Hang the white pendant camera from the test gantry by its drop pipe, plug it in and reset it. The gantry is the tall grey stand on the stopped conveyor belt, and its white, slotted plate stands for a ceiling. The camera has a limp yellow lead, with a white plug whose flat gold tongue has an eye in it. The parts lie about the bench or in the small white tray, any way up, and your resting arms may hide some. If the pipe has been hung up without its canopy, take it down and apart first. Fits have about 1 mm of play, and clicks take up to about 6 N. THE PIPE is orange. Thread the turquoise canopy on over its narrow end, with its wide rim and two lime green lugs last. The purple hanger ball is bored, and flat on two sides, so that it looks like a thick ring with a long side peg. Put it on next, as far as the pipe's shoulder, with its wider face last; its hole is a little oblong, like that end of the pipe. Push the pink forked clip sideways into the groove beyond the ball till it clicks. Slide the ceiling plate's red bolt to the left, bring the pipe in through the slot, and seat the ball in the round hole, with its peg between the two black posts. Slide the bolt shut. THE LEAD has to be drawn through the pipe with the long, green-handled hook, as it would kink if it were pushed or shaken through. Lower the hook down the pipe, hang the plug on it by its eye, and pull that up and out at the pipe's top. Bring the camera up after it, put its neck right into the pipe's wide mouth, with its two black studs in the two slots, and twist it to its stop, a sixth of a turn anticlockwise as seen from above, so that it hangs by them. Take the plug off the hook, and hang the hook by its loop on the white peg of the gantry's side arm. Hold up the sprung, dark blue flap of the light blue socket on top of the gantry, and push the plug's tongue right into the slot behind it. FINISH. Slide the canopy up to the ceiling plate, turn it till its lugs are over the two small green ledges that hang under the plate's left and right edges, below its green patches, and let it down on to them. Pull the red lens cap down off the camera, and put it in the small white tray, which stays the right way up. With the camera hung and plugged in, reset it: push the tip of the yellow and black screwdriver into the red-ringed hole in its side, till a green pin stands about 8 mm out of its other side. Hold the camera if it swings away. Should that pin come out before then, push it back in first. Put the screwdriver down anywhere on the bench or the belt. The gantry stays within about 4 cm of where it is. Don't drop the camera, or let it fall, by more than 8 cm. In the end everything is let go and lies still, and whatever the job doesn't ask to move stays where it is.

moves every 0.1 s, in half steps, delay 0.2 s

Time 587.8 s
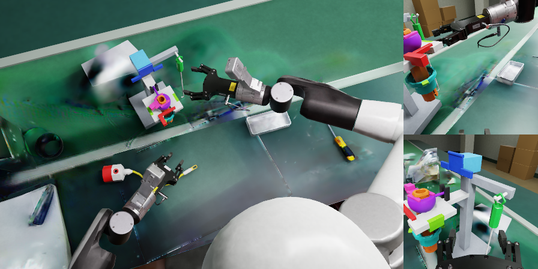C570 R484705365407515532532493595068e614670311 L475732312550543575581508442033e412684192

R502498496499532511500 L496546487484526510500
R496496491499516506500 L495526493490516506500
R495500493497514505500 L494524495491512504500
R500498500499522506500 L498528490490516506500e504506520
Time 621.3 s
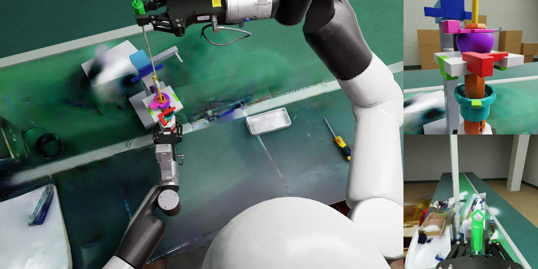C570 R466610345401501488488500599018e588658325 L467733344491511599600498509052e434706213

R497502501500484500490 L504500502502470501490
R497502501500484500490 L504500502501470503490
R497502501500486500490 L505500503499470502490
R497504501501484498490 L505500503500470500490
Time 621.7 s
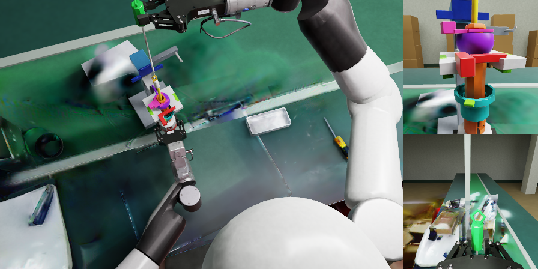C570 R466610344403500476476500597017e585656326 L467733344469511594595499532052e444710218

R498506499501484498490 L505500503502470501490
R497506501498484499490 L505504503502478501490
R497508501498484499490 L505508503500488500490e546510506
R496508500501492498490 L502506501e529508497
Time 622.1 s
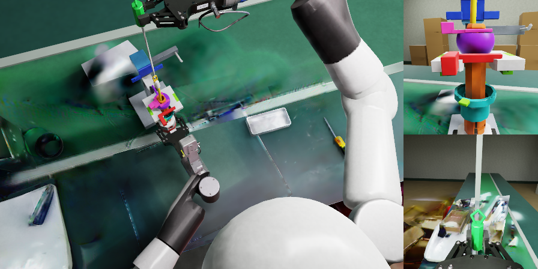C570 R466610344406501465465500594017e581653327 L466733344449510585586499551052e456713224

R496504500 L503506499
hold
hold
R501504498
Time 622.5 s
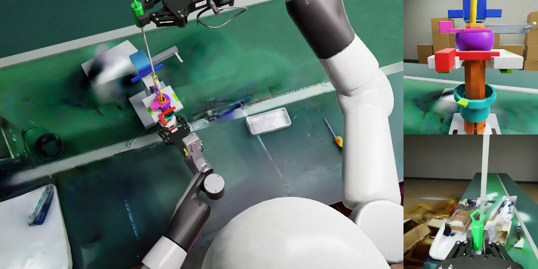C570 R466610345408501460460500592017e578652327 L466733345446510583584498555052e461714225

R501504498
hold
hold
hold
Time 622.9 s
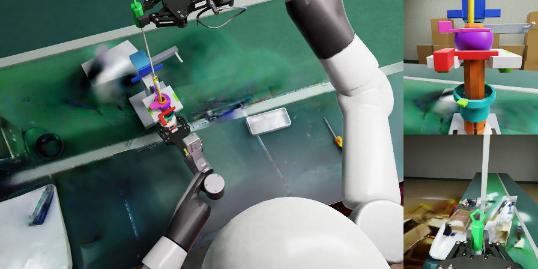C570 R465611344408501460460500592018e578652327 L467733345446510583584499555052e461714225

hold
hold
hold
L501500498500500500519
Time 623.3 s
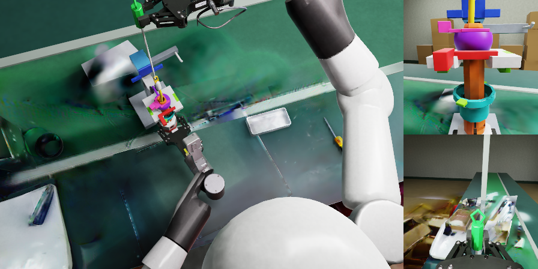C570 R466611344408501460460500592018e578652327 L467733345446510583584499555052e461714225

L501500498500500500519
L500502500500500500516
hold
hold
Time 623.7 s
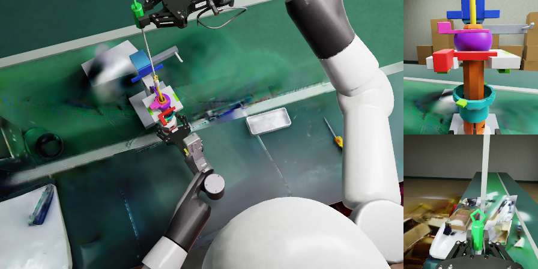C570 R465611344408501460460500592018e578652327 L467733345446510583584499555067e461714225

hold
hold
hold
hold
hold
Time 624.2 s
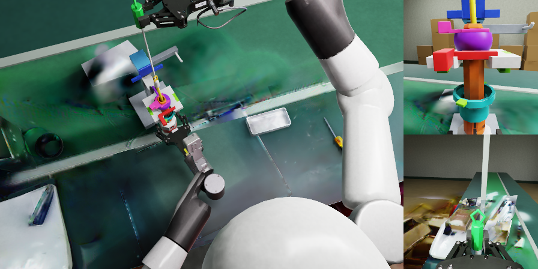C570 R466611344408501460460500592018e578652327 L467733345446510583584499555069e461714224

hold
L515496474
L532494449502502501500
L541496436
L523500458e518518455
L506468465513510502500e492516440
L492438453523518503500
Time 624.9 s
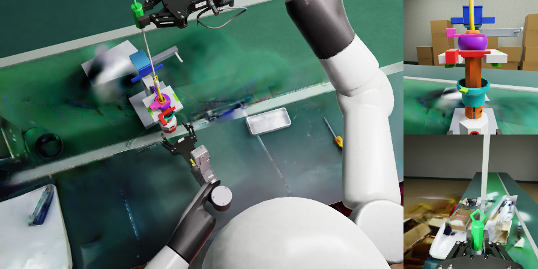C570 R466611344408501460460500592018e578652327 L472732336447509584584499554069e460716218

L480426454527522505500
L478424464527524505500
L478422478529524505500e444486447
L479422487529524508500e452484458
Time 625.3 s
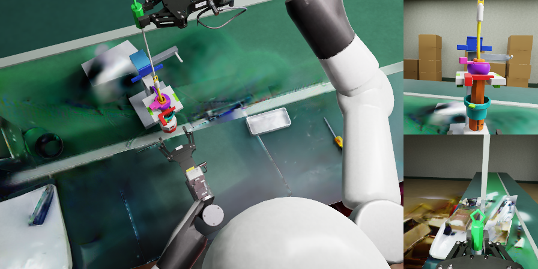C570 R466611344408501460460500592018e578652327 L472720328459494591591493541069e452717207

L479428496529522505500
L482426504528524507500
L484426514528524507500
L486428520528522507500
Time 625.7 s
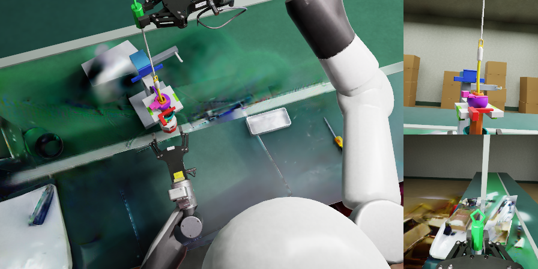C570 R466611344408501460460500592018e578652327 L470705326477473594597490521069e442713201

L487432525529522508500e482486522
L486432527530522506500e487488529
L486434529529520505500
L490430529529522505500
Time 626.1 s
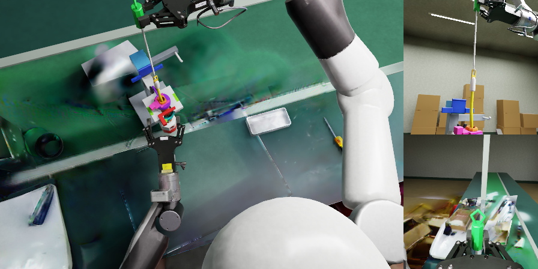C570 R466611344408501460460500592018e578652327 L469691330496453588600492501069e436709204

L490430529530522506500
L491432527529522508500
L495460518515512505500
L498484508505502503500e504500509
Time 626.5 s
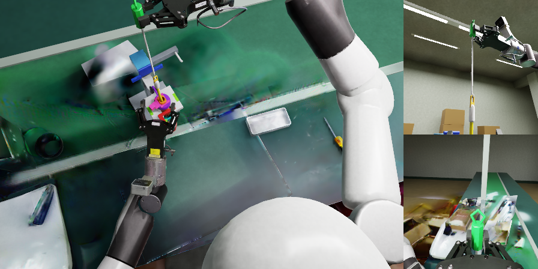C570 R466611344408501460460500592018e578652327 L467678335511436576598497483069e433706213

Le507506499
hold
hold
hold
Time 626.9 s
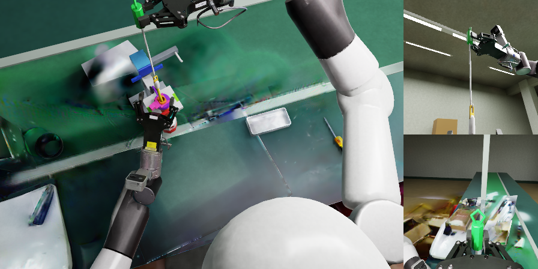C570 R466611344408501460460500592017e578652327 L467674337515433572598499479069e433704217

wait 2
L498494513497500501460
L500490522497500501460
L502486523499500502470
L502492514499500502490
